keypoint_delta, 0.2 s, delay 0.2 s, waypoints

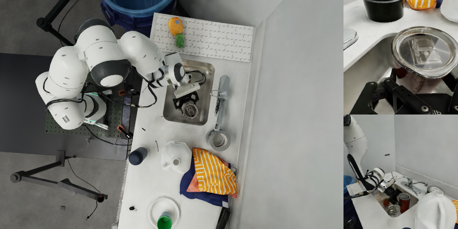R 89 1135 89, 30 53 -79, -93 -4 -38, 82. Camera 1131, -1 100 6, 100 1 0

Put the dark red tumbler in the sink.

R507542499469496487543504517
